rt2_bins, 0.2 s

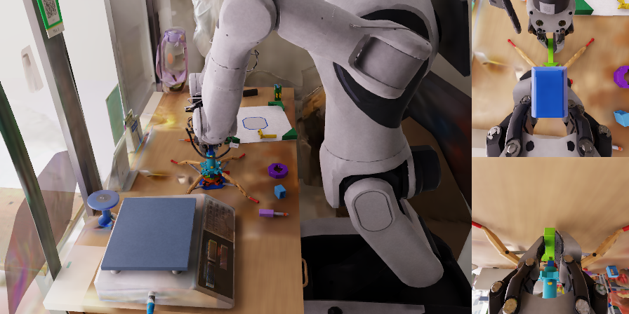R 417 -104 30, -3 21 -98, -97 -22 -2, 14. L 394 -2 151, 16 -69 -70, -97 -22 0, 15. Camera 245 1013 825, 6 -81 -58, -100 -7 0

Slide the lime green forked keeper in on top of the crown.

0 127 130 128 128 128 128 255 128 128 128 128 128 128 255
